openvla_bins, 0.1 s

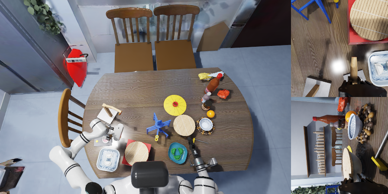R 310 301 1215, -25 -83 50, 5 51 86, 18. L -230 256 1172, 4 33 94, -28 91 -31, 19. Camera 1302, -2 -41 -91

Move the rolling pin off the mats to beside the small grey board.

128 128 128 128 128 128 70 121 125 136 129 128 126 24
